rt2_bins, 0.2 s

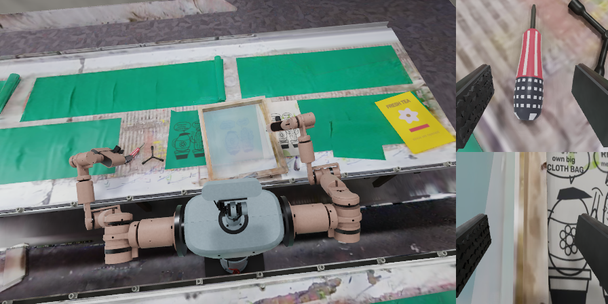R 612 -302 93, 49 5 -87, 10 -100 -1, 67. L 532 566 70, 49 -35 -80, -58 -82 1, 63. Camera -179 14 1342, 47 -2 -88, -9 -100 -2

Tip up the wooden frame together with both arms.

0 128 128 128 128 128 128 44 142 96 140 129 134 142 44
